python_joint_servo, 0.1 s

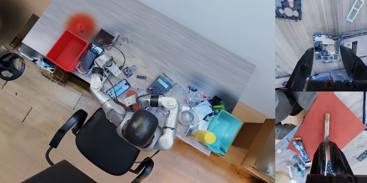R joints -103 1 89 -6 36 55 48, 145 92 69, -9 4 -100, 62 79 -2, 8. L joints -41 75 -40 48 13 -42 -74, 234 358 34, -3 -4 -100, -96 26 2, 49. Camera 40 35 1218, 13 8 -99, 52 -86 0
right.servo_j([-1.792, 0.009, 1.561, -0.110, 0.634, 0.958, 0.844])
right.gripper.move(0.008)
left.servo_j([-0.711, 1.309, -0.699, 0.830, 0.225, -0.738, -1.289])
left.gripper.move(0.049)

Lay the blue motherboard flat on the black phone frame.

right.servo_j([-1.790, 0.046, 1.539, -0.052, 0.643, 0.983, 0.837])
right.gripper.move(0.001)
left.servo_j([-0.710, 1.317, -0.690, 0.824, 0.201, -0.743, -1.298])
left.gripper.move(0.037)
